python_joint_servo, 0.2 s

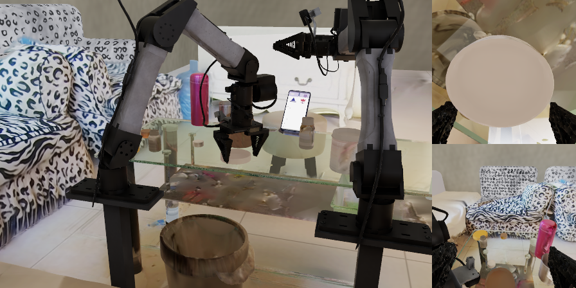R joints 12 117 92 27 -82 3, 442 -13 303, -5 100 0, 100 5 -2, 94. L joints -39 114 79 -55 0 -87, 283 53 20, -1 0 -100, 74 -68 0, 94. Camera -756 -209 412, 90 29 -32, 31 -95 0
right.servo_j([0.210, 2.039, 1.604, 0.463, -1.424, 0.048])
right.gripper.move(0.094)
left.servo_j([-0.676, 1.996, 1.377, -0.954, 0.003, -1.511])
left.gripper.move(0.094)

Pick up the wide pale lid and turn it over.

left.servo_j([-0.623, 2.004, 1.376, -0.954, 0.005, -1.509])
